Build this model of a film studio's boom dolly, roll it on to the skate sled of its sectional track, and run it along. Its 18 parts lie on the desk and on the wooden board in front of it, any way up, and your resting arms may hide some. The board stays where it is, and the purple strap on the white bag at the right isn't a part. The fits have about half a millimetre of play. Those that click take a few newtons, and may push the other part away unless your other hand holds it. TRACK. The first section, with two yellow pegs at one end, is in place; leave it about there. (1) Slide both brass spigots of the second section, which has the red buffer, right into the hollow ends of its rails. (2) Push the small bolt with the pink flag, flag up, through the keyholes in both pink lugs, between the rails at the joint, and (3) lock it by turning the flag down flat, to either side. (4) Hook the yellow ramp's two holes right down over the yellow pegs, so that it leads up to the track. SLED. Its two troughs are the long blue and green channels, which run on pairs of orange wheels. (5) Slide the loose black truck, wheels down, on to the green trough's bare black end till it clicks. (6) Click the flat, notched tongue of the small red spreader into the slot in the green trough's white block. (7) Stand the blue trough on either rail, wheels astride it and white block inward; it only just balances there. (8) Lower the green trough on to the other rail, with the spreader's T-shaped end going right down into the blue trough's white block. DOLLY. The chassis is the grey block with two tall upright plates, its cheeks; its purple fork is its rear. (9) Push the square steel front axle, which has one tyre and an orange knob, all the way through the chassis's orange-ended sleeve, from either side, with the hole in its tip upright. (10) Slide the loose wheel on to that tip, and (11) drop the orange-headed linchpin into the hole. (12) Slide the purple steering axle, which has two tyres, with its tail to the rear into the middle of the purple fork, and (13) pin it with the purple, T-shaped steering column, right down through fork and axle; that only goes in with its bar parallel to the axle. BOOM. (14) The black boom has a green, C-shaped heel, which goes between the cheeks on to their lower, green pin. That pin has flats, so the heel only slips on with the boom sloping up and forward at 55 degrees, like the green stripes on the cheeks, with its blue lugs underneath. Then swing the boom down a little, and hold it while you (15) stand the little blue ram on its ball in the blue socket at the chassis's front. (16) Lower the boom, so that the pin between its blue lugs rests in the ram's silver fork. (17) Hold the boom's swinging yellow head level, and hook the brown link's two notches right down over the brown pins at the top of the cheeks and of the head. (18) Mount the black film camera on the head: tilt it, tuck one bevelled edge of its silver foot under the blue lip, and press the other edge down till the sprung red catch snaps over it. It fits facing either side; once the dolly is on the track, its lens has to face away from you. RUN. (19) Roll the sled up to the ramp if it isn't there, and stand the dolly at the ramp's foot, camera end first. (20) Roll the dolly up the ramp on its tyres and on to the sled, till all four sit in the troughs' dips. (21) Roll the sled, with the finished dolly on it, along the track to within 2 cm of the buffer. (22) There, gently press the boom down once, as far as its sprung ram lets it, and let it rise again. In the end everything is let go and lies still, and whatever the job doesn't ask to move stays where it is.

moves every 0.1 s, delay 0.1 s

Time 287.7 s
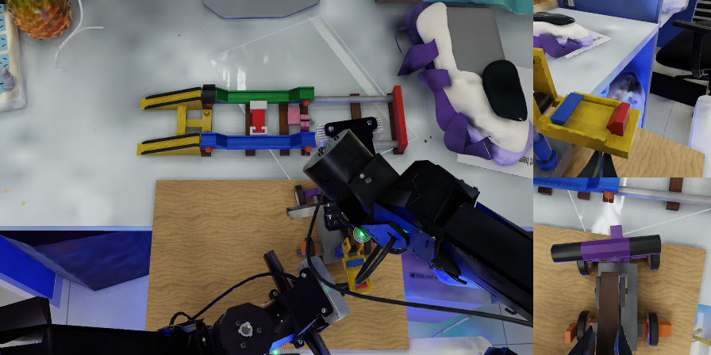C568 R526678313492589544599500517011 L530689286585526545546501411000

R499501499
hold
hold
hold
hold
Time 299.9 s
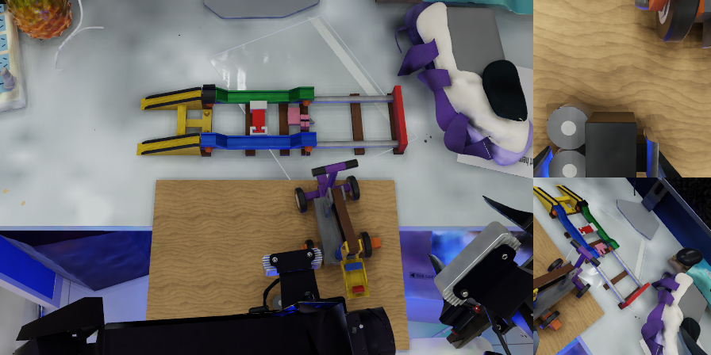C568 R550642292457541581560446559077 L511709279495594533599500514059

L501502501501500500460
L501502501
L501502501
L501501501
L501501501
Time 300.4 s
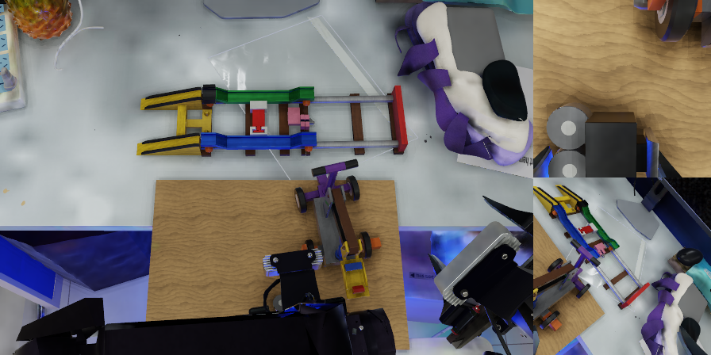C568 R550642292457541581560446559077 L511709279495594534599500514059

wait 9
L500499499
L500496498
L497487495
L493479493
L489469492499498500490
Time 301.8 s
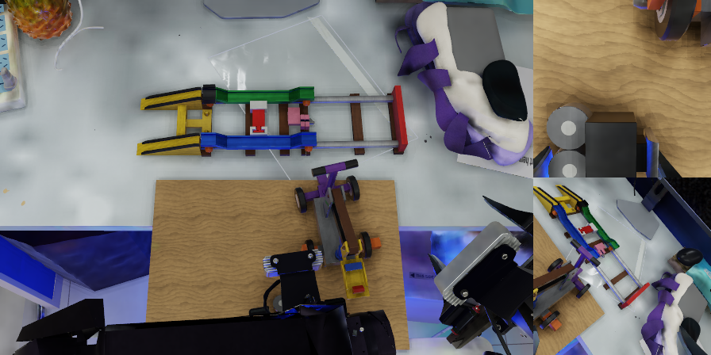C568 R550642292457541581560446559077 L511708278495594535599500514059

L487463494498497499490
L487469497494493497490
L488476499490489495490
L489481500487486493490
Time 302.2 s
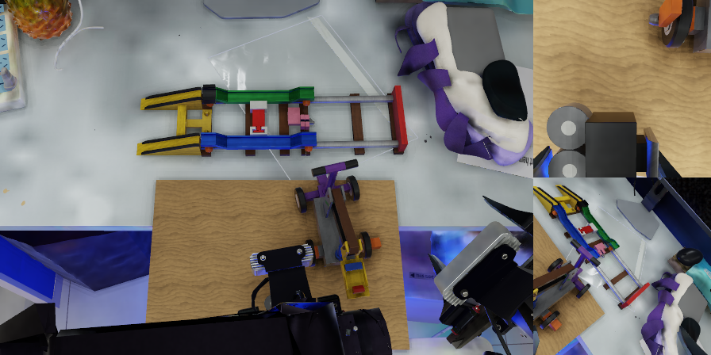C568 R550642292457541581560446559077 L508698277496595532598497519059

L490481500487485492490
L491481499487484492490
L491482498487484492490
L491481498486485492490
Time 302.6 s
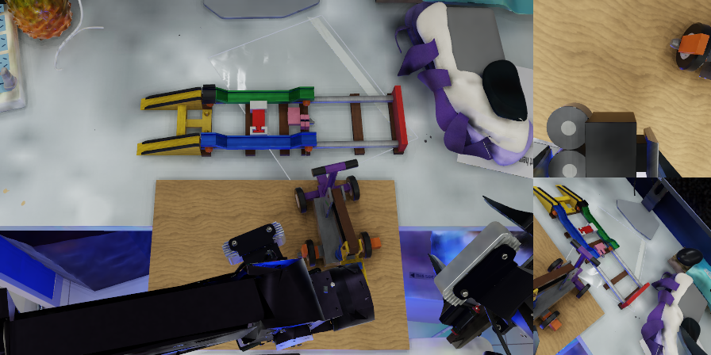C568 R550642292457541581560446559077 L505693279501598519592491539059

L491481498486485492490
L491481498486485492490
L492481498487485491490
L492481498487485491490
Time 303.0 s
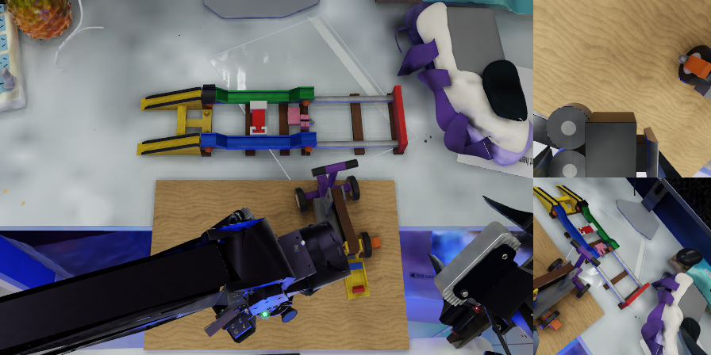C568 R550642292457541581560446559077 L502688281510599506581489558059

L491481497486485491490
L492481497486485491490
L492481497486485491490
L492482497486486491490
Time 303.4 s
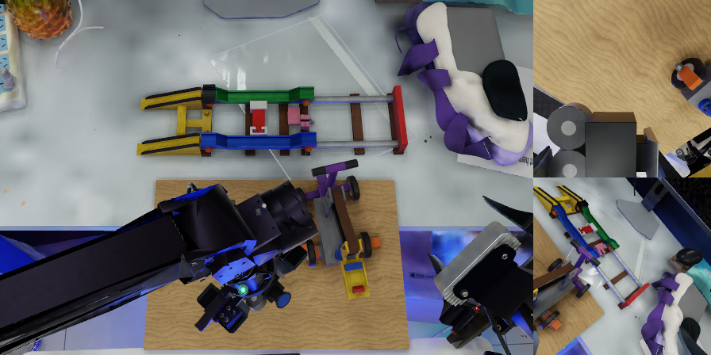C568 R550642292457541581560446559077 L499683283521598497566489574059

L492481497486486491490
L493481497486486491490
L494480497487487490490
L494480496487487490490
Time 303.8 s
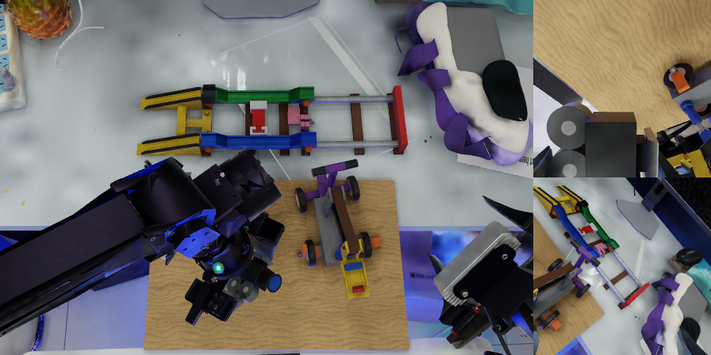C568 R550642292457541581560446559077 L497678285533594489549493587059

L495480497487487489490
L495480497486487489490
L495479497486488489490
L496479497487488489490
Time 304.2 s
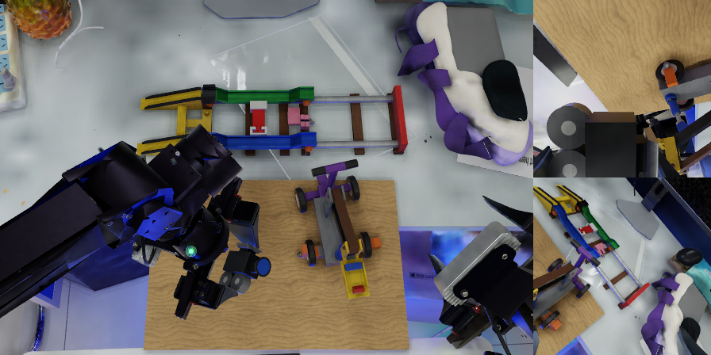C568 R550642292457541581560446559077 L494673286546588485532500595059

L496479497487489488490
R494500500501498499500 L496478498487489488490
R487501501501496499500 L496478497487489488490
R477501502503493498500 L496478497487490488490
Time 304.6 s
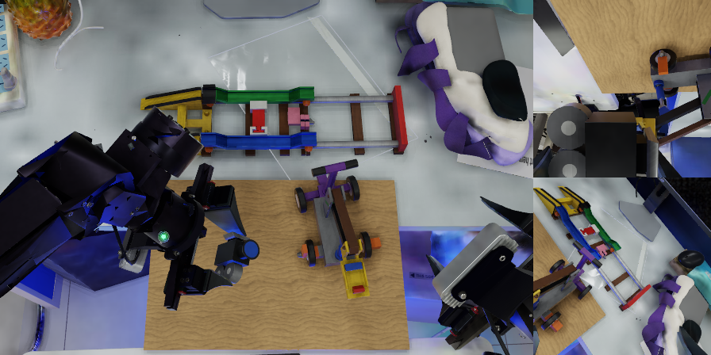C568 R549642291455540580558446560077 L492668288558580483517508598059

R468501502504489498500 L496477497487491487490
R462501502505487497500 L496477498487491487490
R461500502506486498500 L496477497488491487490
R462500502507486498500 L497476497488492486490
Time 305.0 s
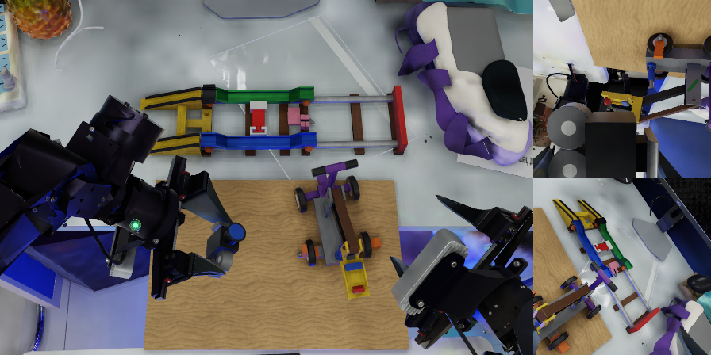C568 R538644292447539576549441564077 L489662290570570484504519598059

R462499501508485498500 L497476497488493486490
R462499501509485498500 L497476498488493486490
R462499501509485499500 L496476498488494486490
R462498502510486500500 L496475497489495486490
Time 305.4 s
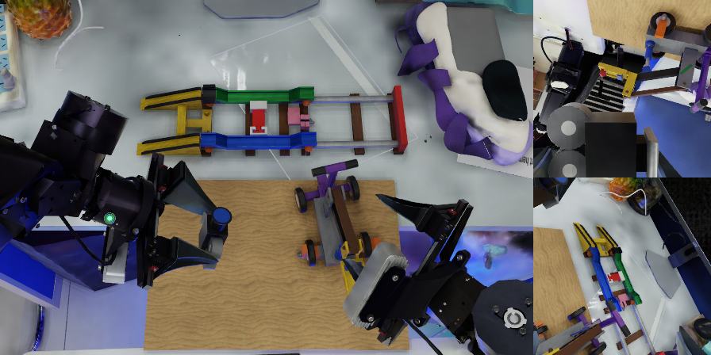C568 R524645292435534568535434566077 L487657292580558487495529595059

R462497501511486500500 L496475497489495486490
R462497501512486500500 L497477496491497487490
R462497501513485500500 L499480496492498489490
R462496501514485501500 L500485494495500492490
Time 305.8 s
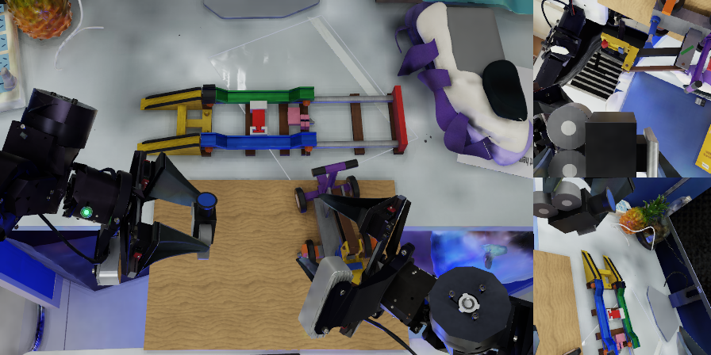C568 R510646292425527560523425562077 L485652294588547489491539592059

R465495500514487501500 L501488493497502494490
R476494499510491502500 L501489492498503495490
R482494500509493502500 L501490492498502496490
R482495500508493502500 L501490492498502496490
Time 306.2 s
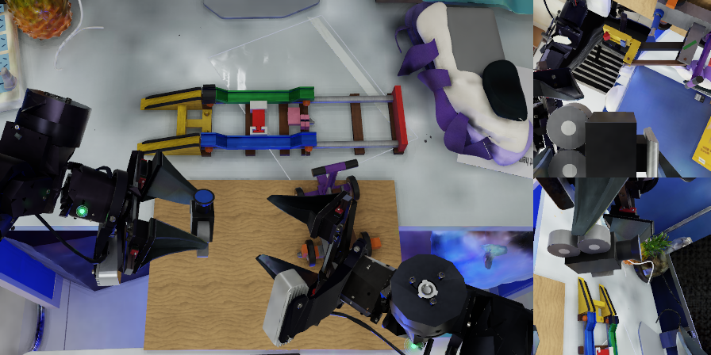C568 R499647293417520552515417554077 L485651294589544490490541591059

R483497500508493501500 L502490492498502496490
R486496499507494501500 L502493494498502497490
R489496499506496501500 L501495496
R493497499504497501500 L500497498
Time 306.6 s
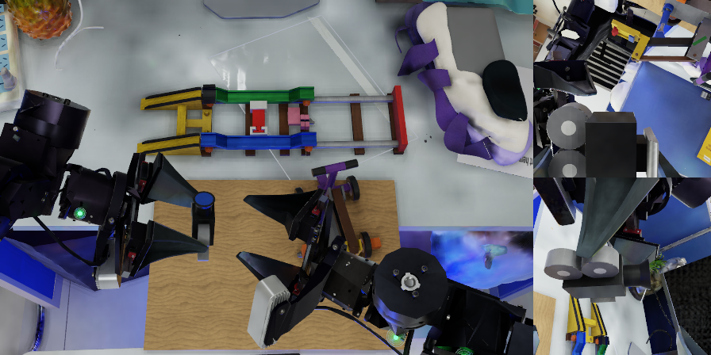C568 R493647293413515548512413548077 L485649293590542488493542591059

R494497499503497501500 L500498499
R492497498503497501500
R491498499504497501500
R491497499504497501500
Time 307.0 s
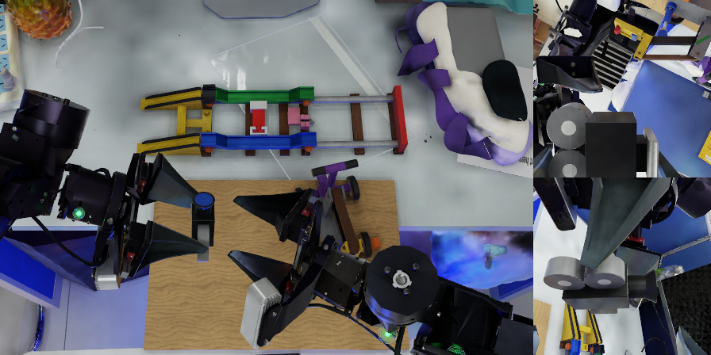C568 R491647293412513546511412545077 L485649292590541487494542590059

R494497499503497501500
R497497499
R498496499
R499497499
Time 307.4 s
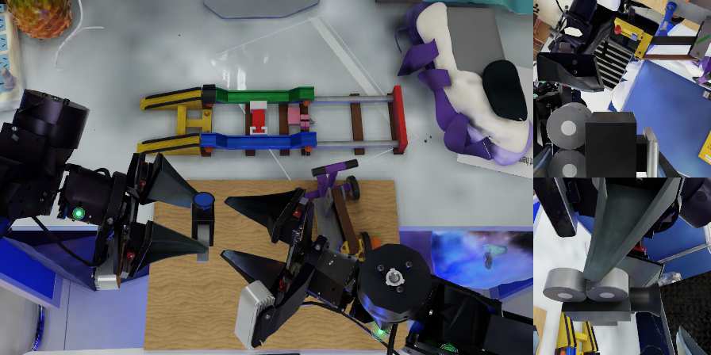C568 R489647293411512544510410543077 L485649292590541487494542590059

R499497499
R499497499
R500497499
R500498499
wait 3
R495499503
R491499506501500499500
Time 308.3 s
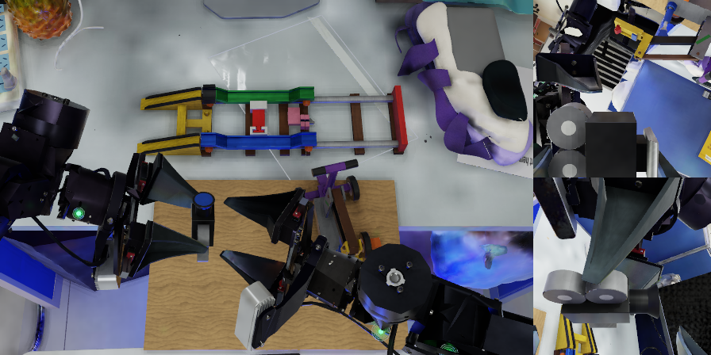C568 R488647293411511544510410543077 L485649292590541487494542590059

R492499504
R493499504
R493500504
R493501505
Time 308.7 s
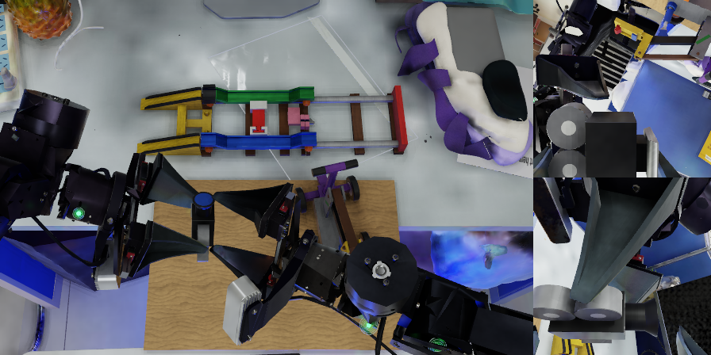C568 R485647294411512544509410542077 L485649292590541487494542590059

R493500504
R495500504
R495500504
R494501504
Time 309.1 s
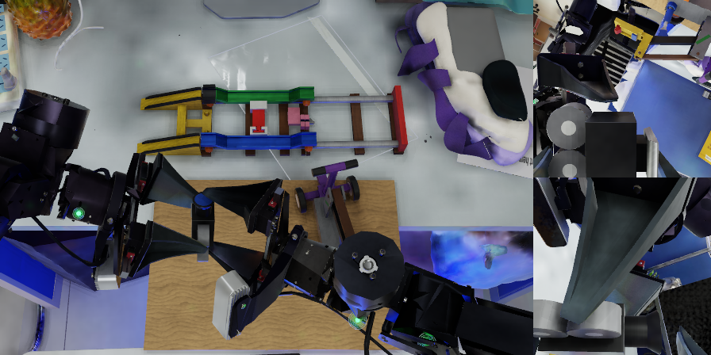C568 R483647295411512544509410542077 L485649292590541487494542590059

R496500502500501500460
R498500501500501500460
R500498502500501501460
R500498502500501501460
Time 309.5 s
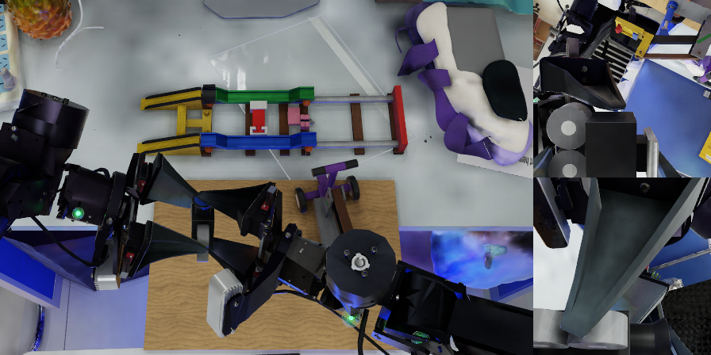C568 R482648296411512544508410542064 L485649292590541487494542590059

R500498501500501501460
R500498501
R500498502
R500498501
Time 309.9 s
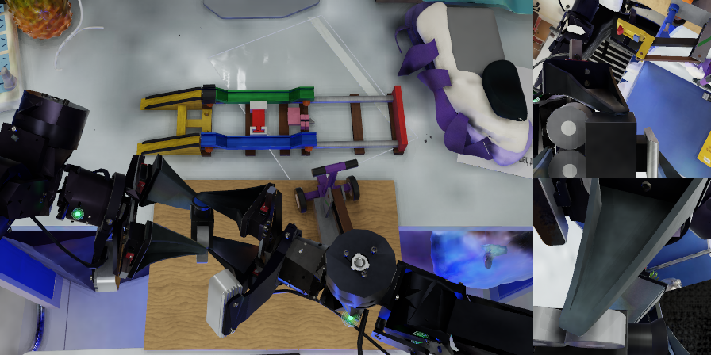C568 R482648296411512544508409541061 L485649292590541487493544590059

R500498501
R500498501
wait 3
L500500501501500500514
L500500501501500500513
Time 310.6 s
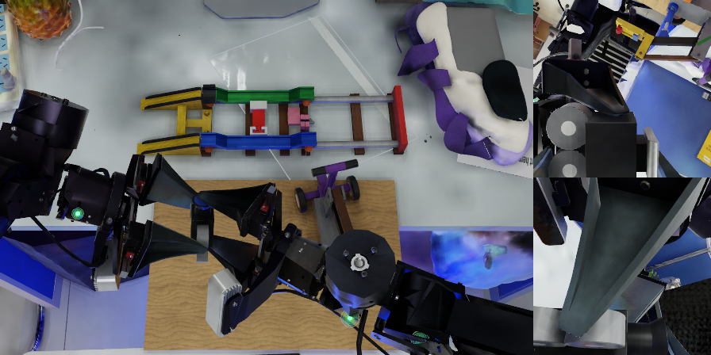C568 R482647296411512545509409542061 L485649292590541487493543590059

L500501500500500500511
R500505498502498496490 L498503498496499502500
R501506498502498496490 L498502498496499502500
R500505498502498497490 L498502499496499501500
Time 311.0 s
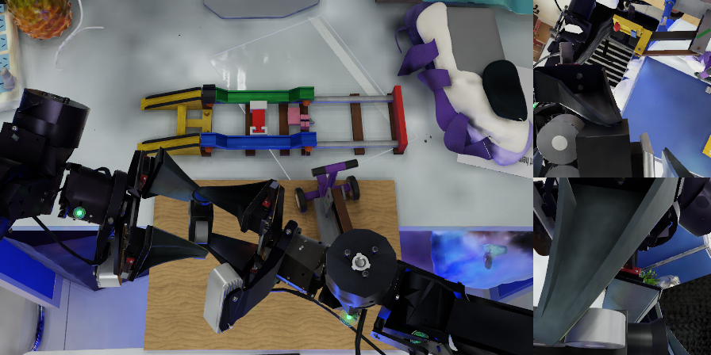C568 R481646296411510545511411543061 L485649292591540487495540591070

R500503499
R501503499
R501502500
L497498500
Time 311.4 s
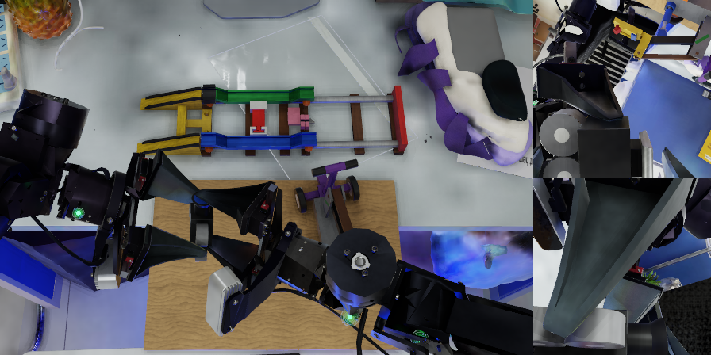C568 R481647296411511544509410542061 L485649292590541487494542590070

L494496500
R502501500497502500490 L487492501
R505502500493505499490 L482489502
R510504501488509499490 L486493500505504498500
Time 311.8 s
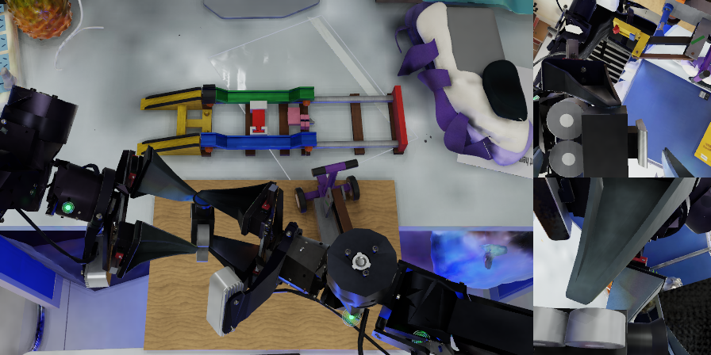C568 R482647296411513544509410544061 L482647293590541488492543590070

R512504502485511500490 L492497498510507496500
R514506503484513500490 L500501497515509495500
R515507502484514500490 L505503497518509494500
R516507502484514501490 L508505497520509493494
